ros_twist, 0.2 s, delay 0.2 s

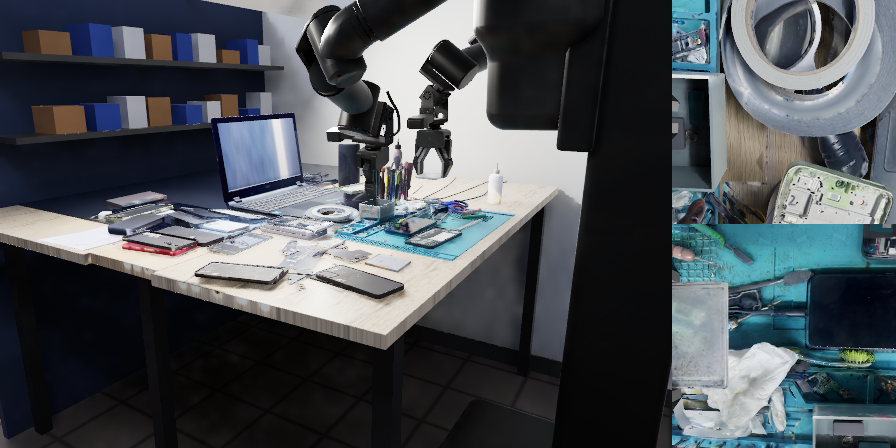R 269 -247 121, -1 0 -100, 100 -1 -1, 63. L 369 -92 85, 9 -21 -97, 2 -98 22, 7. Camera -266 1089 352, 52 -82 -26, -84 -54 0

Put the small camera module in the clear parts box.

right_twist: {linear: {x: 0.000, y: 0.000, z: 0.000}, angular: {x: 0.00, y: 0.00, z: 0.00}}
right_gripper: {position: 0.059}
left_twist: {linear: {x: -0.001, y: -0.037, z: -0.059}, angular: {x: -0.05, y: -0.03, z: -0.07}}
left_gripper: {position: 0.000}
